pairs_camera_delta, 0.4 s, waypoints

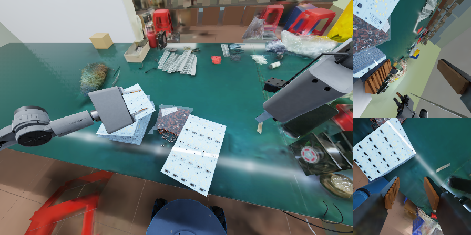R 225 -9 285, -2 44 90, 83 -49 26, 36. L -137 -68 444, 74 -39 54, -29 -92 -27, 68. Base. Head 8 56. Camera 520, -8 -56 -82

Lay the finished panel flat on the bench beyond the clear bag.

R: position x=+0 y=+0 z=+0 rotation rx=+0.0 ry=+0.1 rz=+0.1 grip=-1 | L: position x=+44 y=+26 z=-42 rotation rx=-7.0 ry=+23.4 rz=-11.8 | base forward=+0 left=+0 turn_left=+0.0
